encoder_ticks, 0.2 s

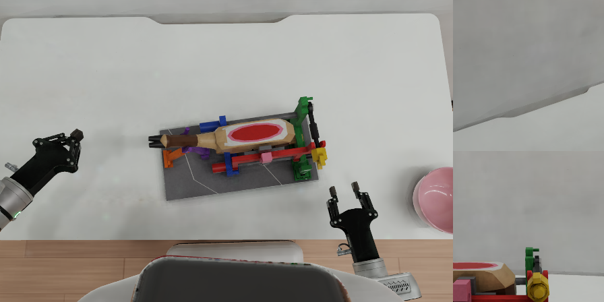R joints -30 101 -156 -60 41 -72 -17, 214 -227 142, 98 17 -14, 17 -98 2, 40. L joints 28 -97 84 94 -111 -52 -274, 322 297 221, 78 -46 -42, -51 -86 -1, 0. Camera 145 3 861, 22 1 -98, -2 -100 -2
1705,3202,274,1369,2517,1224,1860,40,2363,949,3003,3112,780,1460,-1072,0

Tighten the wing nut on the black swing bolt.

1704,3278,265,1493,2496,1131,1871,41,2363,949,3003,3112,780,1460,-1072,0
